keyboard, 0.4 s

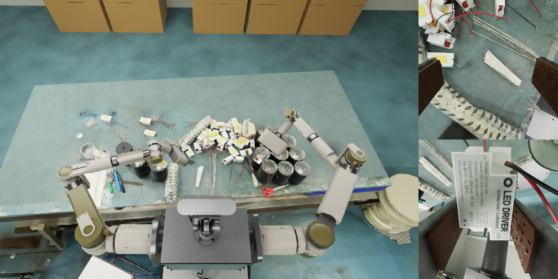R 297 1195 618, -54 69 -47, 77 20 -60, 39. L -105 1196 627, 47 85 23, 50 -4 -86, 83. Camera 1424, 1 85 53, 100 -1 0

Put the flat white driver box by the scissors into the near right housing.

R> d51 f4 s19 k14 e9 l1 x7
